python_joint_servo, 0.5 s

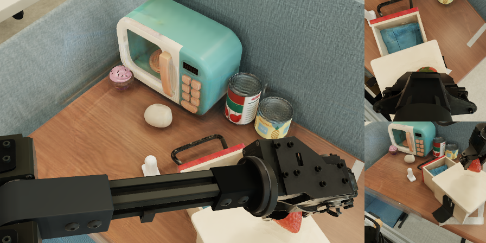R joints -32 8 8 22 69 -90, 312 -140 148, 22 20 -95, 74 -67 2, 38. Camera 60 -192 600, 47 41 -78, 66 -75 0
arm.servo_j([-0.567, 0.138, 0.143, 0.379, 1.203, -1.575])
arm.gripper.move(0.038)

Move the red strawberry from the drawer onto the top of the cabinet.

arm.servo_j([-0.649, 0.183, 0.172, 0.434, 1.169, -1.655])
arm.gripper.move(0.000)
